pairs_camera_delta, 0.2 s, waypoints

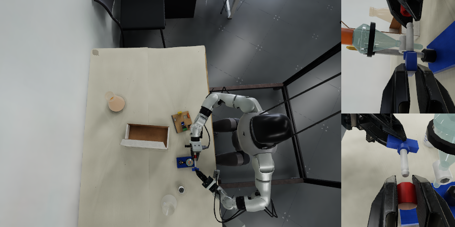R 136 252 1032, 1 99 11, -100 1 -1, 15. L 144 315 1013, -69 -63 35, 24 25 94, 8. Camera 1143, 0 -25 -97

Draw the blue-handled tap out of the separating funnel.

R: position x=+0 y=+0 z=+0 rotation rx=+0.1 ry=+0.4 rz=+0.1 grip=-6 | L: position x=+1 y=-3 z=-1 rotation rx=+0.5 ry=+0.2 rz=+0.2 grip=-7
